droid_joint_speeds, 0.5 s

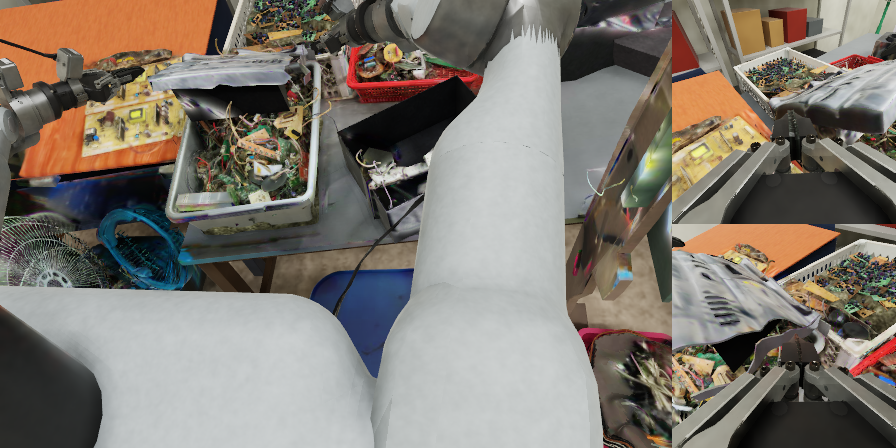R joints 31 85 -122 38 131 3 -40, 758 72 221, 40 75 -53, 84 -53 -13, 0. L joints 32 -44 -22 -62 -28 17 52, 691 411 258, 78 -50 -38, -54 -84 0, 0. Camera -20 -203 845, 50 24 -83, 12 -97 -21

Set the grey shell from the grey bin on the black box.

[-0.10, 0.03, 0.20, -0.02, -0.18, -0.01, 0.11, 1.00, 0.03, -0.08, 0.04, -0.03, 0.02, -0.04, -0.02, 1.00]
